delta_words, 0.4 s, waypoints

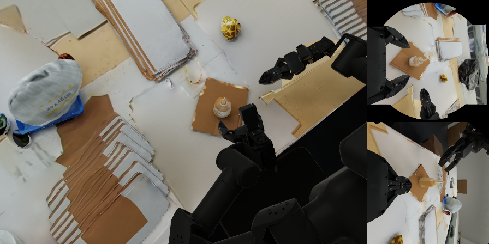R 291 1322 444, -80 48 -36, -42 -1 91, 0. L 174 1253 286, -25 76 61, 93 1 37, 93. Camera 1412, 0 98 21, 100 0 0

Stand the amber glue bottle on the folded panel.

done
